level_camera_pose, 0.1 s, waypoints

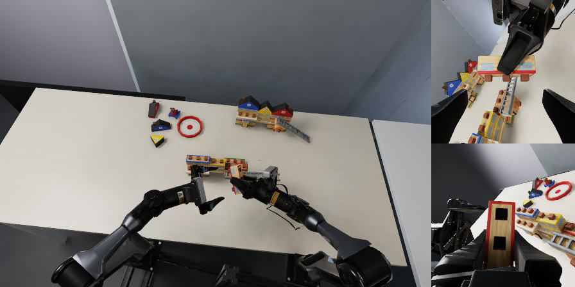R 95 807 342, -83 13 54, 46 70 54, 31. L 24 800 321, 87 29 41, 22 52 -83, 97. Camera 1056, 2 86 51, 100 -3 0
R524702336417513554546570554031 L506700330587529541522552417097

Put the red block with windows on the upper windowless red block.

R524701336417512554546570554020
